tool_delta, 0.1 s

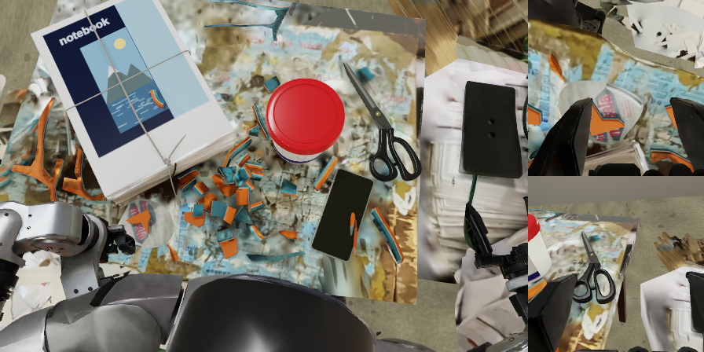R 334 530 92, -11 27 96, 99 5 10, 81. L -246 631 37, 2 99 -12, -99 1 -13, 57. Camera 704, 0 97 25, 100 0 0

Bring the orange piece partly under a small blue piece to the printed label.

R500500500 L485462503500496510501
